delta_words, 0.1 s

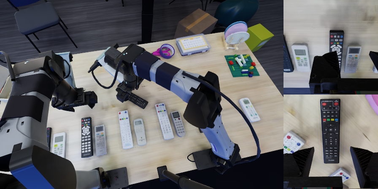R -53 580 279, -7 100 5, 56 -1 83, 79. L -253 530 184, 0 100 0, 98 0 19, 74. Camera 661, 0 91 41, 100 0 0

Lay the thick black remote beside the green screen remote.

R down 3 near 2 tipnear 1 tipright 1 open 1 L left 1 down 2 near 1 tipaway 0 open 1
